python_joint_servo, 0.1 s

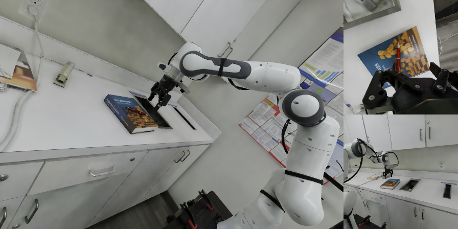R joints 21 26 -11 -94 6 118 -64, 649 144 131, -3 1 -100, -95 32 3, 88. Camera 176 791 401, 46 -84 -29, -60 -53 60
arm.servo_j([0.369, 0.455, -0.185, -1.643, 0.108, 2.058, -1.115])
arm.gripper.move(0.088)

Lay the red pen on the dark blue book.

finish()
